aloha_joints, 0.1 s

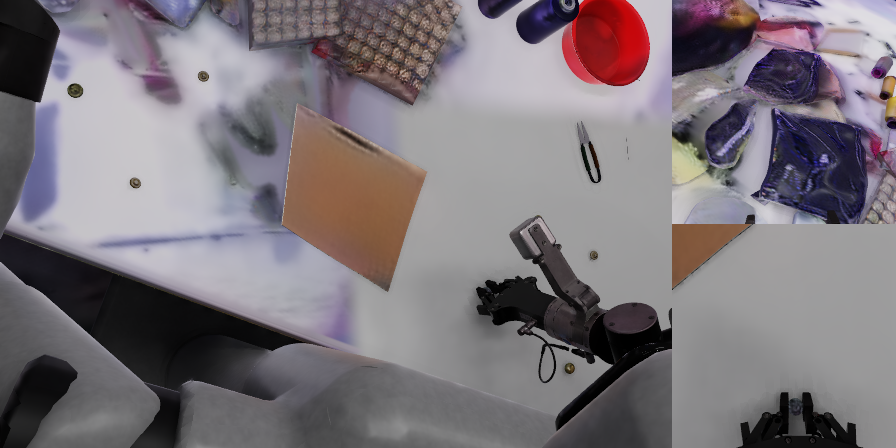R joints -28 58 -10 -117 15 48 29, 246 -277 12, 20 24 -95, 76 -65 0, 13. L joints -12 31 -3 -94 -14 53 -27, 562 322 186, 75 -23 -62, -29 -96 0, 71. Camera 77 242 867, 20 -28 -94, 27 -90 33
[-0.214, 0.533, -0.058, -1.632, -0.236, 0.931, -0.467, 1.00, -0.494, 1.015, -0.176, -2.044, 0.257, 0.834, 0.501, 0.18]

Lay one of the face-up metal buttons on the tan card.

[-0.214, 0.533, -0.058, -1.632, -0.236, 0.931, -0.467, 1.00, -0.503, 1.021, -0.161, -2.057, 0.262, 0.843, 0.504, 0.08]
